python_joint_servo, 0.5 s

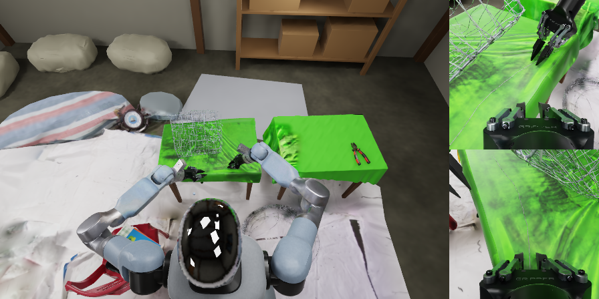R joints 4 62 -49 61 35 -29 -43, 621 -26 11, 19 55 -82, 95 -33 0, 20. L joints 18 -38 28 -94 -45 34 23, 545 110 55, 41 -58 -71, -82 -57 0, 23. Camera -96 -44 1261, 56 3 -83, 2 -100 -3
right.servo_j([0.071, 1.076, -0.851, 1.066, 0.607, -0.500, -0.743])
right.gripper.move(0.020)
left.servo_j([0.321, -0.655, 0.483, -1.649, -0.781, 0.597, 0.403])
left.gripper.move(0.023)

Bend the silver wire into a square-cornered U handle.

right.servo_j([0.093, 1.078, -0.897, 1.056, 0.659, -0.477, -0.720])
left.gripper.move(0.022)
